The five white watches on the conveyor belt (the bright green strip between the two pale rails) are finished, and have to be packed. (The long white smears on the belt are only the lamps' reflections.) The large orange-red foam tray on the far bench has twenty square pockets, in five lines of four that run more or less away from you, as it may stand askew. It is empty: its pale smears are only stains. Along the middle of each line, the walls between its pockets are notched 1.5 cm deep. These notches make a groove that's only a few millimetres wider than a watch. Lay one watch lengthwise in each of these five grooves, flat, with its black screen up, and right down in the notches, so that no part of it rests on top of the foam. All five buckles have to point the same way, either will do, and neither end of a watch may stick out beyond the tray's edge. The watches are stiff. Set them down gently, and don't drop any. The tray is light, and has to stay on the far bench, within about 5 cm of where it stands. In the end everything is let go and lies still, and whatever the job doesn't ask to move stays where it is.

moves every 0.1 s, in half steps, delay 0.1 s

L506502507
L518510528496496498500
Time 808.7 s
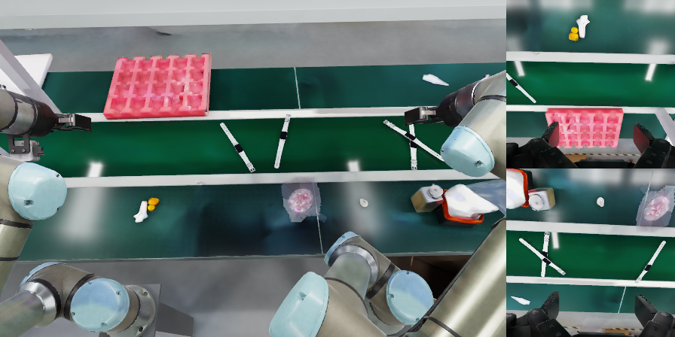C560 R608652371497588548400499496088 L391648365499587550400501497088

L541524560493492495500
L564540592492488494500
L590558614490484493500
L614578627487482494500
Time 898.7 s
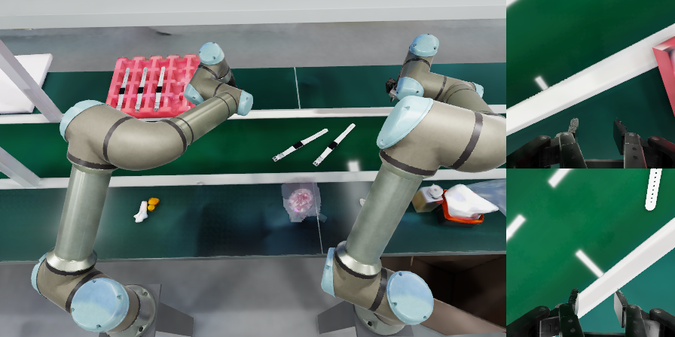C560 R643728456517597518427500568045 L482739474516594530412500547046

L736510346500550500500
L690506348501544498500
L677508338501544498500
L653508356503538499500
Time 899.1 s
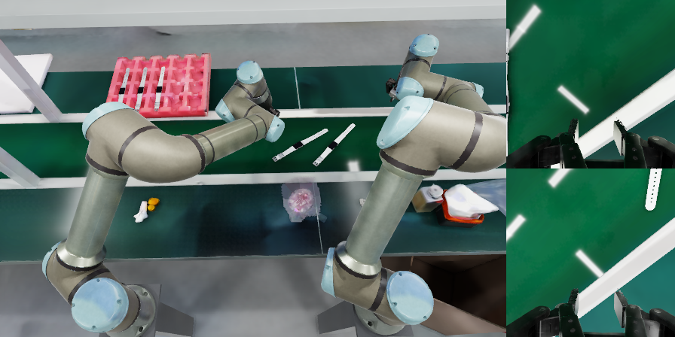C560 R643728456517597518427500568045 L523741446525594524430500572046

L600504393502528501500
L562502429500518500500
L550502441500514500500
L512500488
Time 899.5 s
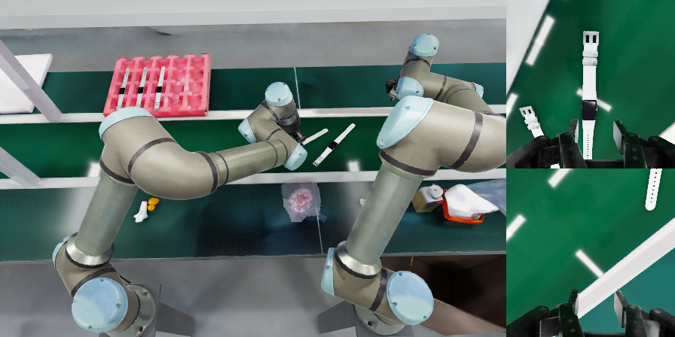C560 R643728456517597518427500568045 L543742425529594519445500583046

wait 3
L505508504
L510516507
L512526507
L510530507499500502500
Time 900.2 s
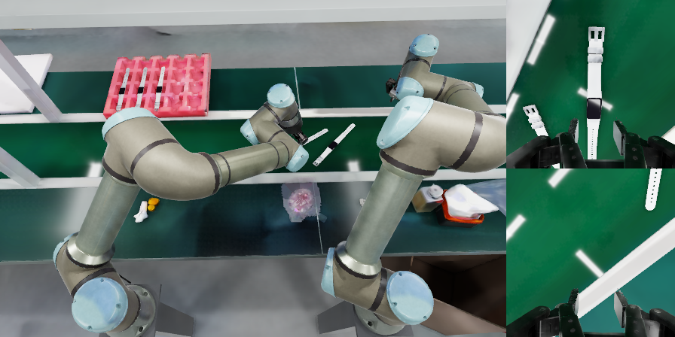C560 R643728456517597518427500568045 L545743425529594519445500584046

L507530505
L505532504
L502532501
L502532501
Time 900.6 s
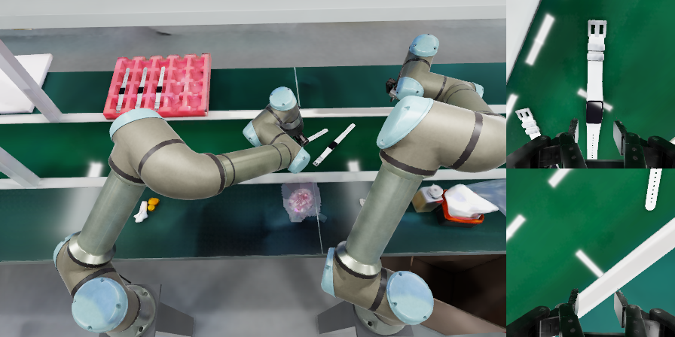C560 R643728456517597518427500568045 L546748426529594519445500584046

L500530500
L498530499
L498524499
L498520499
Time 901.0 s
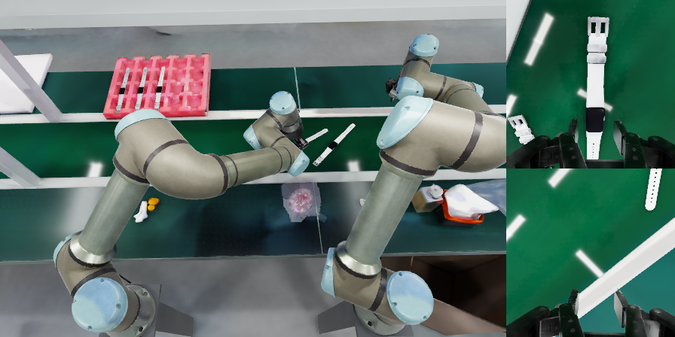C560 R643728456517597518427500568045 L546752426529594519445500584046

L498516499
L498512499
L498510499
L498508499
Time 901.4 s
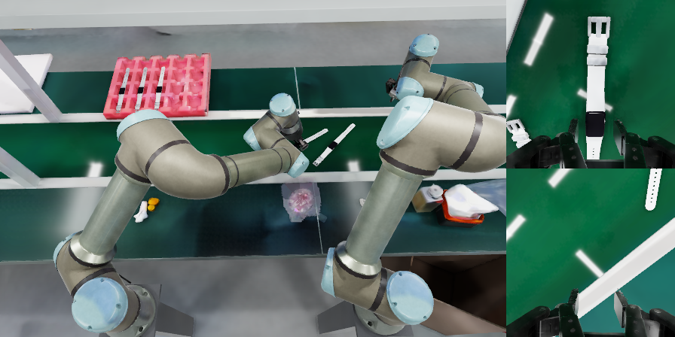C560 R643728456517597518427500568045 L546754426529594519445500584046

L498506499
L498506499
L498506499499500502460
L498504499499500502460
L500502500499500502460
